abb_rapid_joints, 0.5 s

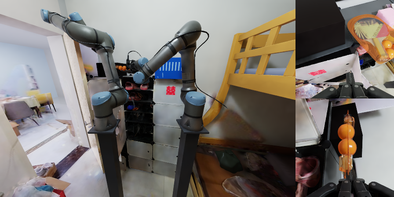R joints -9 -100 -121 31 39 -76, 424 184 409, 85 51 -9, 14 -6 99, 3. L joints -31 -106 -50 -294 -56 -90, 439 472 527, 50 -31 -81, -53 -85 0, 0. Camera -562 6 387, 95 0 -30, 0 -100 0
T_ROB_R: MoveAbsJ [-9.0,-99.6,-121.4,31.4,39.3,-75.8], vmax, fine, tool0;
T_ROB_R: g_MoveTo 3.1;
T_ROB_L: MoveAbsJ [-31.4,-105.8,-49.6,-294.0,-55.5,-90.5], vmax, fine, tool0;
T_ROB_L: g_MoveTo 0.1;

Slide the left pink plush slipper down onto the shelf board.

T_ROB_R: MoveAbsJ [-23.7,-111.6,-112.6,41.1,49.4,-83.9], vmax, fine, tool0;
T_ROB_R: g_MoveTo 0.0;
T_ROB_L: g_MoveTo 0.4;
